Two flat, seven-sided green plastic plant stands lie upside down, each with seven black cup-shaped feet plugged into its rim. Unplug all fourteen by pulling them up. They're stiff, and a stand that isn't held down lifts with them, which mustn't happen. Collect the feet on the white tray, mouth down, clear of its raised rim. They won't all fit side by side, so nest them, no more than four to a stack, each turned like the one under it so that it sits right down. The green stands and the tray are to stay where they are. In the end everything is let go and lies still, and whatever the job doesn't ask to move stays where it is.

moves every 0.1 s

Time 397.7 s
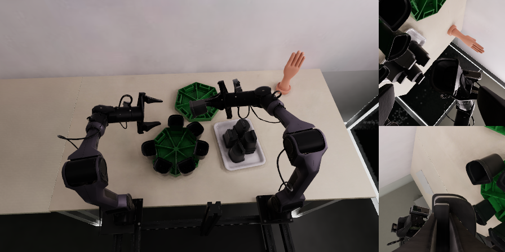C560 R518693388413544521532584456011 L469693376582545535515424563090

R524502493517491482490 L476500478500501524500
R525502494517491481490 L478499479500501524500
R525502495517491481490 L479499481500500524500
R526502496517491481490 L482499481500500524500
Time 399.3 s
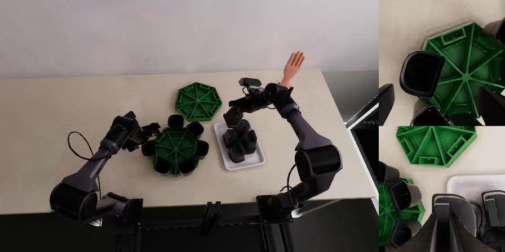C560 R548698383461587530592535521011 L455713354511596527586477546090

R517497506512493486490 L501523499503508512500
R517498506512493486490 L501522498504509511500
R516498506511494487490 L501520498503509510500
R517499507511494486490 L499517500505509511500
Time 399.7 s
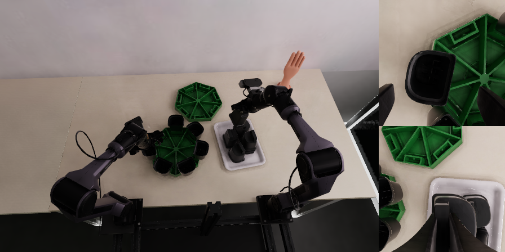C560 R553699383470589534594520529011 L455720352502596528592488536090

R516500507511493486490 L499512502506509511500
R515501507511493487490 L498510503507509510500
R511502507510494490490 L498506504507507507500
R507502507508496493490 L499502505506505505500
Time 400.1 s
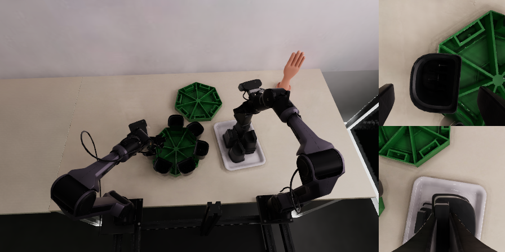C560 R557701384478590538593507535011 L454723352494594533596496527090

R505503506507497495490 L499499506506503504500
R505503506507497496490 L499497506506503503500
R505504505506497496490 L499497506506503503500
R504501505506497497490 L500498505504502501500
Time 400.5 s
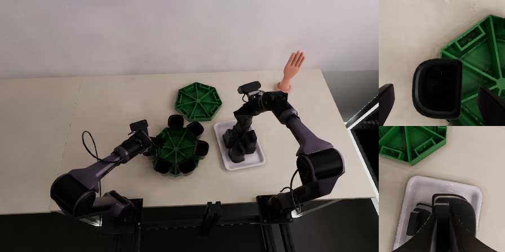C560 R558703384481590540593503537011 L453723353491592537597500524090

R503498505505498498490 L501498503503501500500
R502496505505499498490 L501498502
R502495505505499498490 L501498502
R501495505505499499490 L501498502
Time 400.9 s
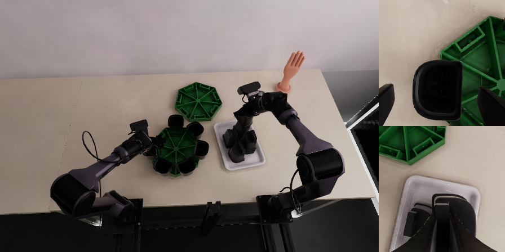C560 R558704385481589541592502538011 L453723354491592538597500523090

R501495504504499499490 L501498502
R501496503503499499490 L501499501
R501497502
R500498501
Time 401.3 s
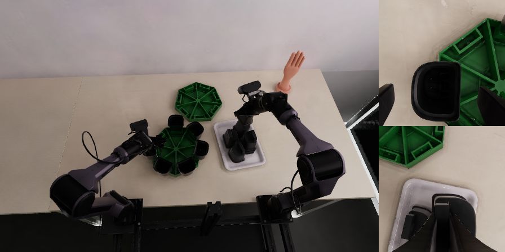C560 R558703386482588543592500539011 L453723354492592539597499523090

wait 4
R501503499499501500490
R502507498498501500490
R502517498497501500490
R502525498497501500490
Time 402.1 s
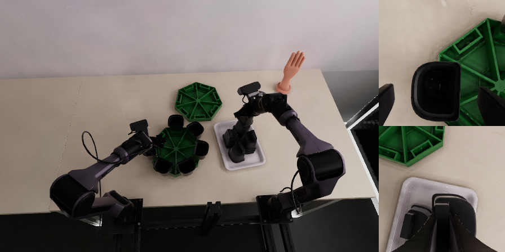C560 R559705385482589543592500539011 L453723354492592539597499523090

R502532499
R500534500
R500526501
R499522501
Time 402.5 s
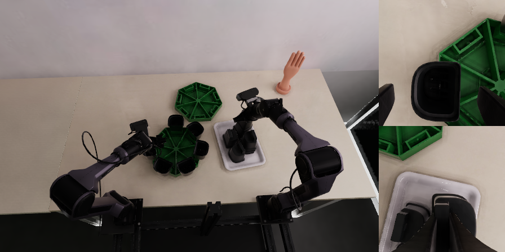C560 R559713385483589542592498540011 L453723354492592539597499523090

R499520501
R499520500
R499519499497501501490
R499517500497501501490
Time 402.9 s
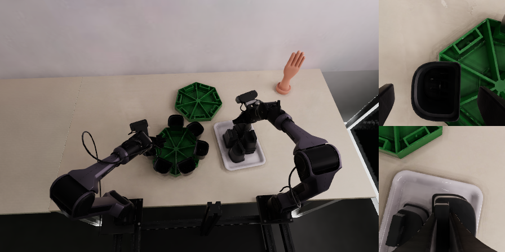C560 R559717385483589542592498540011 L453723354492592539597499523090

R499516500
R499513499
R499513499
R499514499
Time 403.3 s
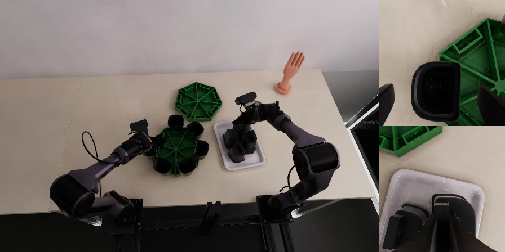C560 R559719385483589542592498540011 L453723354492592539597499523090

R499513499
R499510499
R499508499
R500507499
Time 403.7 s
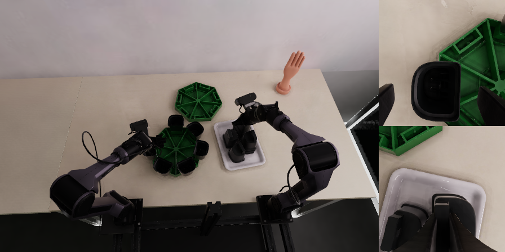C560 R559721385483589542592499540011 L453723354492592539597499523090

R500507499
R500507499
R499506499
R500503499
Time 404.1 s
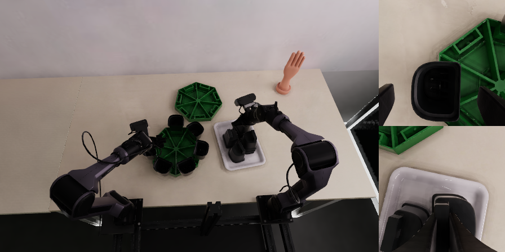C560 R559722385483590541592500539011 L453723354492592539597499523090

hold
hold
hold
R500500500500501500519
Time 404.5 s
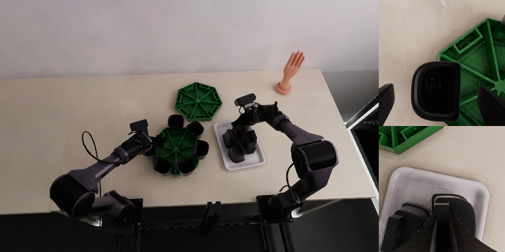C560 R559722385483590541592500539013 L453723354492592539597499523090

R500500500500500500519
R501493498500500500515
R502486497
R503469494
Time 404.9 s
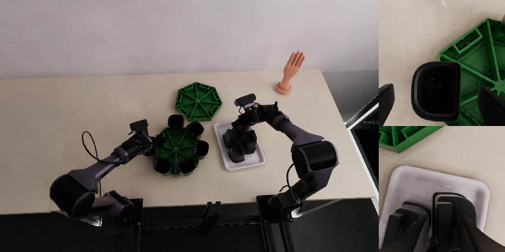C560 R559721384482590540592501539029 L453723354492592539597499523090

R504453492
R491454492497506503500
R480463491493511506500
R469476489488514508470
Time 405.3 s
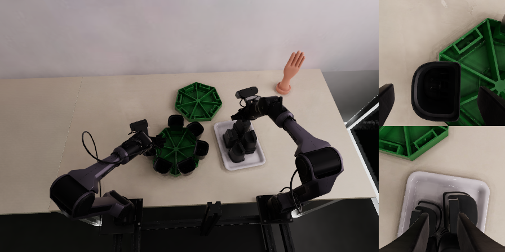C560 R555708382480591538594507533022 L453723354492592539597499523090

R462483487486515508470
R460490488485517507485
R458495488485518507500
R472497492490513504500
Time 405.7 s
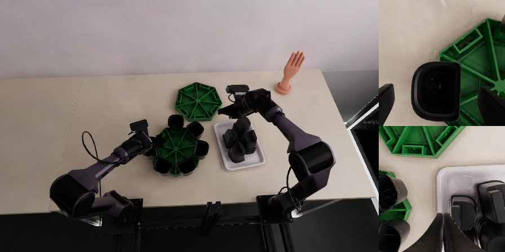C560 R541705379478594527597519514000 L453723354492592539597499523090

R472499493491513503500
R468500493490514503500
R472500494491512503500
R470503494492513503500
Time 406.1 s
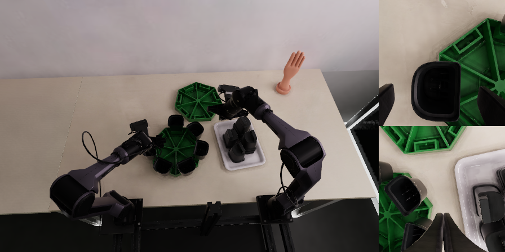C560 R531706377478595522597523499000 L453723354492592539597499523090

R466504494492514503500
R469504495492514503500
R466506493492514503500
R464508492492514502500
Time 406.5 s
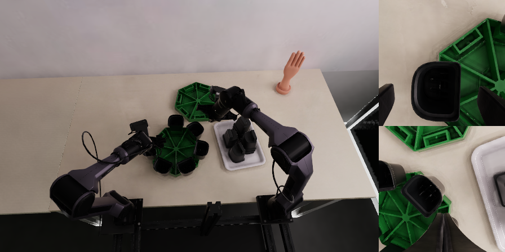C560 R520708376477596518595526483000 L453723354492592539597499523090

R465508493493514502500
R463510491493514502500
R462511490493514502500
R463512489493514502500
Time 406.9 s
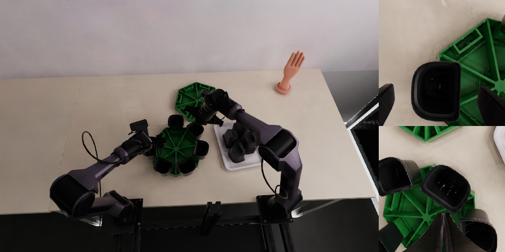C560 R507713374477596514591527467000 L453723354492592539597499523090

R463513488492515502500
R463514486492515502500
R463514484492515502500
R465514482493515502500
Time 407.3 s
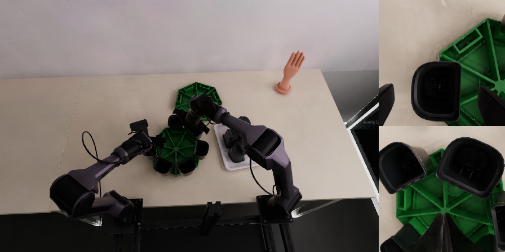C560 R495718370477597511583526451000 L453723354492592539597499523090

R469513481493513501500
R474510483494511500500
R479507486495509500500
R486505489496508500500
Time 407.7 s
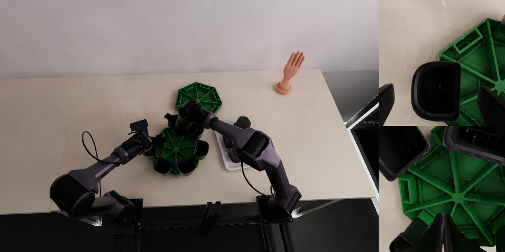C560 R486722365476597509577524441000 L453723354492592539597499523090

R489503490497506500500
R491502490497505499500
R492501491497504499500
R493501492497504499500
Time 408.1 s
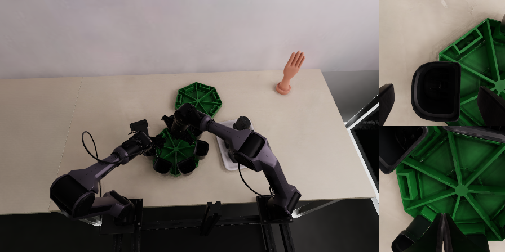C560 R482724363476597508574523436000 L453723354492592539597499523090

R495501492498504499500
R495501491498504499500
R494501491498503499500
R496500494498502499500
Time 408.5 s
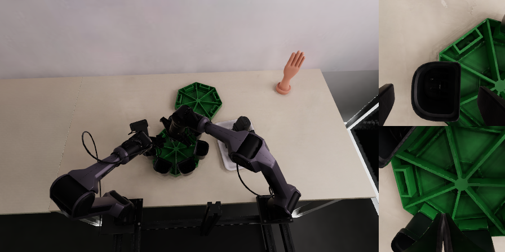C560 R480725361477597507571522434000 L453723354492592539597499523090

R498499496
R501498497
R501498497
R501498497
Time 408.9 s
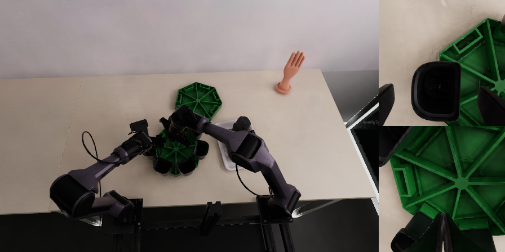C560 R480725361477597506571521433000 L453723354492592539597499523090

R501498498
R501499499
R500499499
hold
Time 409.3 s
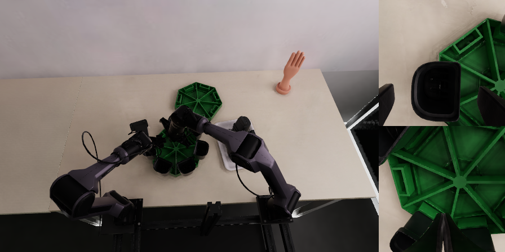C560 R480725360478597506571520433000 L453723354492592539597499523090

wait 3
R500506501
R501512501
R502525500500500499500
R502536501
R501539501 L500505501
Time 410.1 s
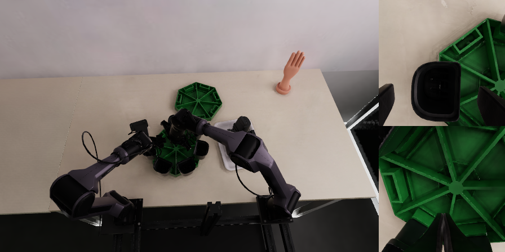C560 R481732360479598505571519432000 L453723354492591540597499523090

R500538501 L499511501501500501500
R499532501 L499519501
R499527501 L499526501
R499522501 L500527501
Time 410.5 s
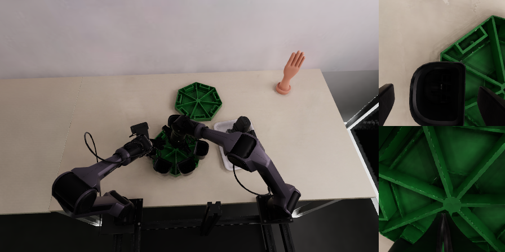C560 R481741360479598505570519431000 L453728354491591541597499523090

R499518501 L501524501
R499517501 L501519501
R499518500 L500515500
R501520499500499499500 L500510500
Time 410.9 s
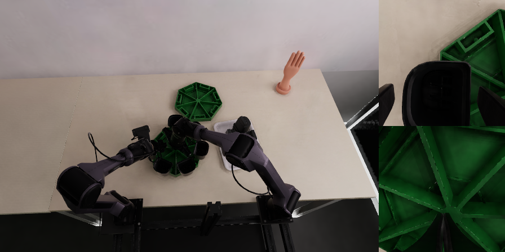C560 R481745360479598506570519431000 L453734354491591541597499523090

R503521498499499498500 L500506500
R507525497498499496500 L500504500
R512531495497499495500 L499503499
R519539491495499492500 L499503499499500500480
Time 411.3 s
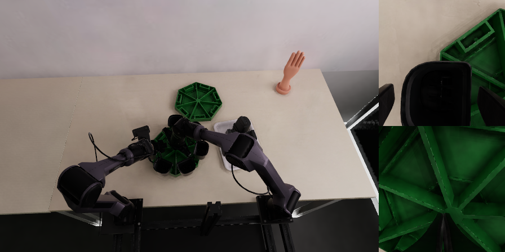C560 R481745360479597506570520431000 L453734354492591541597499523086

R525545488493499490500 L499503499499500500480
R527546487492499489500 L499503500499500501490
R525544488493499490500 L499502500499500501475
R525544488493499489500 L499501500499500500476
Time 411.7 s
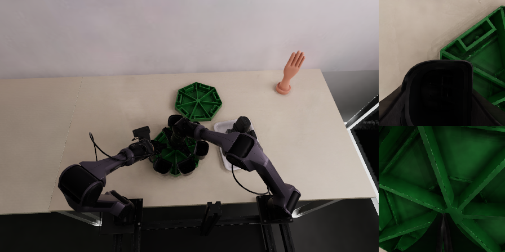C560 R481745360478597506570520431000 L453735354491591541597499523060

R524544488493499489500 L499499500500500500487
R524544488493499489500 L500499500500500500487
R524544489493499490500 L500500500500500500487
R524543489493499490500 L500496501
R524543489494499490500 L501493502
R524544488494499489500 L502488503501500500490
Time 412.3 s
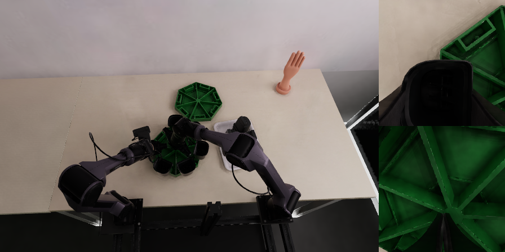C560 R481745360478597506570520431000 L453735354491591540597499522060

R524544488493499489500 L503484504503500499490
R524544488493499489500 L503482505503500499490
R524544488493499489500 L503483505503500499490
R524543489494499489500 L504482506504500499490
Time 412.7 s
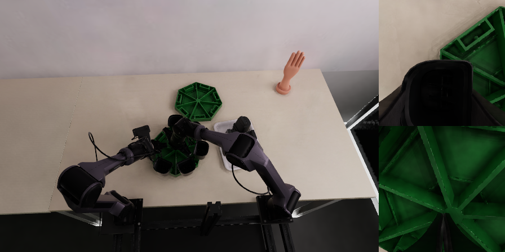C560 R481745360477597506570520431000 L453734354491591540597500523060

R524543489494499489500 L504481506504500498490
R524544489494499489500 L504479506504500498490
R524544489493499489500 L505478507505500498490
R524544488493499489500 L505481507505500498490
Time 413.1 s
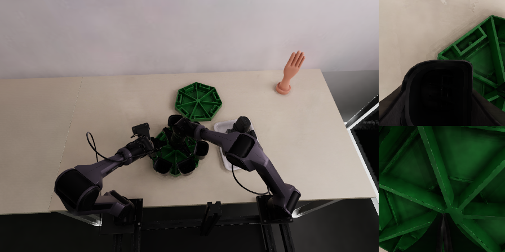C560 R481745360477597506570520431000 L454729355492590542597498522060

R524543488494499489500 L504489503
R524543489494499489500 L502493502
R524544489493499489500 L502494502
R524544488493499489500 L502494502
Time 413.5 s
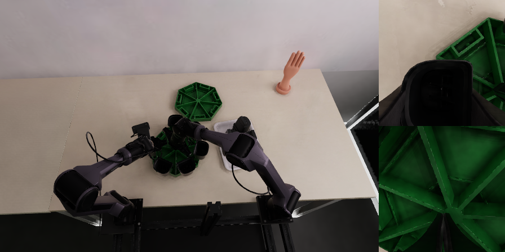C560 R481745360477597506570520431000 L454728355492590543597498522060

R524543489494499489500 L502494502
R524543489494499489500 L502495502
R524544488493499489500 L502497501
R524544488493499489500 L501498500
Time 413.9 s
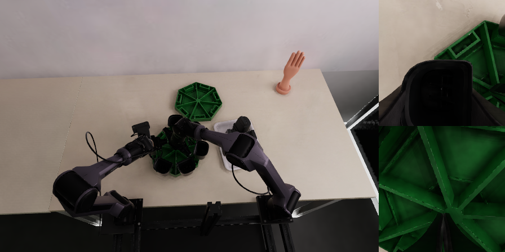C560 R481745360477597506570520431000 L455727356493590544598497522060

R524543489494499489500
R524543489494499489500
R524544488494499489500
R524544489493499489500
R517530492495499492500 L500493500
R510517495498499495500 L500487500
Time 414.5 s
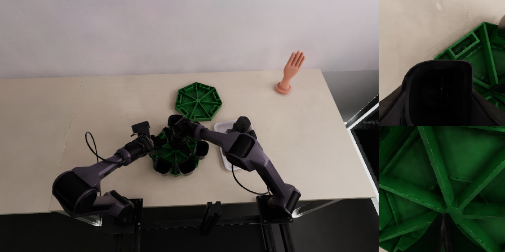C560 R481745360477597506570520431000 L455726356493589544597497523060

R505507498499499497500 L500482500
R505509497499499496500 L500488499
R506510497498499496500 L502491502498496494490
R507511497498499496500 L504491505497492488490
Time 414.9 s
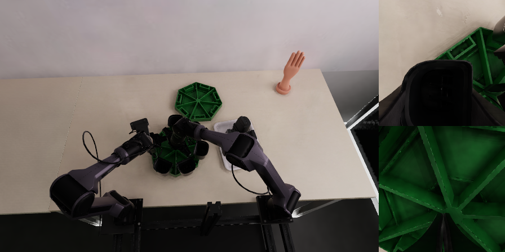C560 R481745360478597505570520431000 L455721356494590544597495525060

R504496498500499498500 L505491511498489483490
R501481499501499499500 L505493514500487482490
R501480499 L504496512501490486490
R504469503500499501500 L506497512501492487490
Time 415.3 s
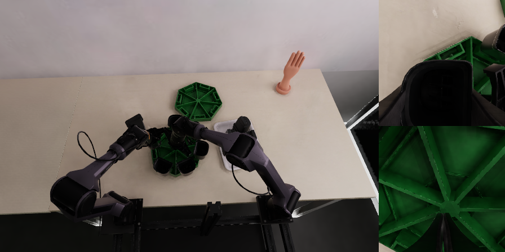C560 R481743359479598504571518432000 L456719359503591542590479538060

R509460507500500503500 L506498513501492487490
R512458508499500504500 L507498514501491487490
R518458513497500507538 L509499514500491486490
R522460515496499510538 L510499513500492485490
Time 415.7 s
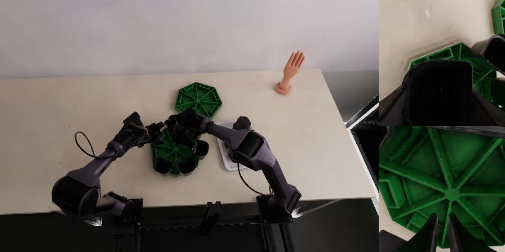C560 R484730362474597502570520431021 L458718363512590543582467546060

R526462517495499512527 L511498513500492485490
R530466516495499514507 L514497513500492484490
R532469516495499515500 L517496513500492483490
R530473514496499515500 L516496513500493484490
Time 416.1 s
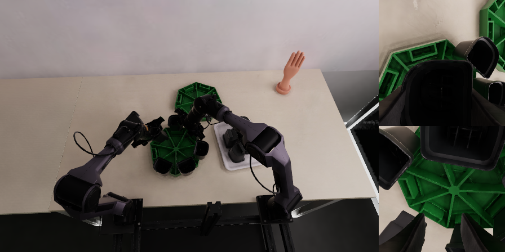C560 R492720366462592497566525429037 L462717365522588543572456553060

R530473513498499516500 L520495512500494483490
R532472512499499518500 L524493512499494481490
R526477510500500515500 L521494510499495484490
R527476510501501517500 L526492510499496482490
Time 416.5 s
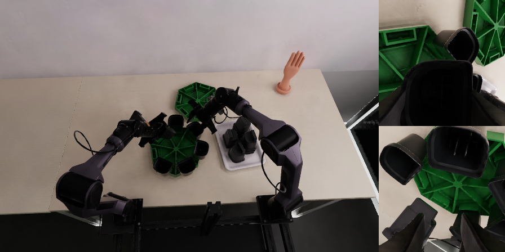C560 R502711371444583494560535428037 L470714367537583543558444559060

R530475509502502519500 L531489509499496480490
R523481507502501515500 L524491508500497484490
R523479508504502516500 L527488508500497483490
R525477507504503518500 L532486507499498481490
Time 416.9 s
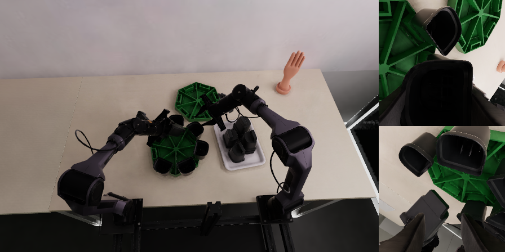C560 R510705374430571497550546427037 L479711368551575542544435562060

R521481504504502514500 L526489507499498485490
R521480505505503515500 L528486506499498484490
R521478505506504517500 L531483506499498482490
R518482504506504514500 L526485506500498485490
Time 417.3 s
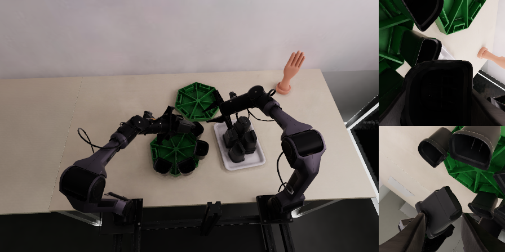C560 R517699375419558503538557427037 L489706369564565541531429564060

R518480506507505515500 L526482508500498484490
R517479506508505515500 L526480509499497483490
R515482505507504513500 L521483508499497485490
R512484506508505511500 L517484510499496486490
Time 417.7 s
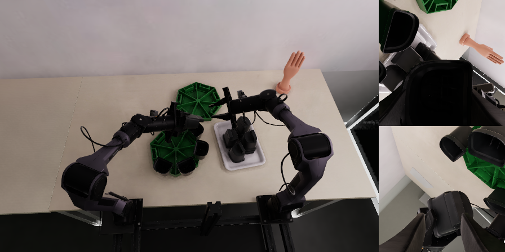C560 R521694378412545511525566429037 L497699370573553542516426565060

R509486505508505510500 L513485511500495488490
R509487506508505510500 L512486511500495489490
R508488506507505508500 L510488511500496490490
R507491505505504506500 L506493509500497493490
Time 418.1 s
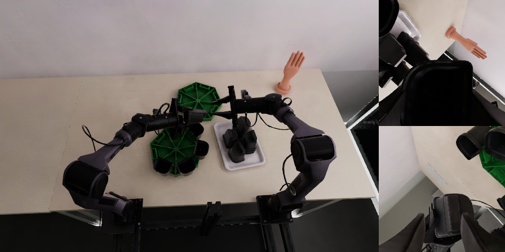C560 R523690379408536518515572432037 L501694373577544545504425566060

R503493504504503504500 L503495509500496495490
R500496504504503503500 L501495509500496496490
R499497504504503503500 L500495510500496496490
R498498505503503502500 L500495510500496496490
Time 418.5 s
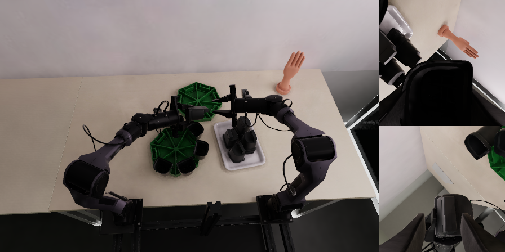C560 R523689381408531521510574434037 L502692375578540548498425566060

R497499506503503502500 L500496511500496495490
R497500505503502502500 L499497510500496496490
R498501503 L499499508500497498490
R500503502 L498501506
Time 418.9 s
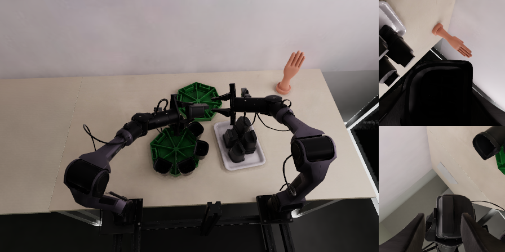C560 R522687382407529524507577436037 L502690376579537550494425566060

R500504501 L498502505
R501505501 L498502505
R501505501 L498502505
R501504501 L498502504
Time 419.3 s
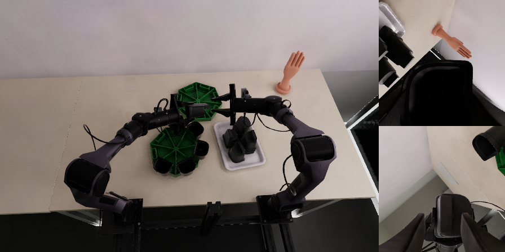C560 R522688382407529524507577436037 L502691377578537550494425566060

R500503501 L499501503
hold
hold
hold
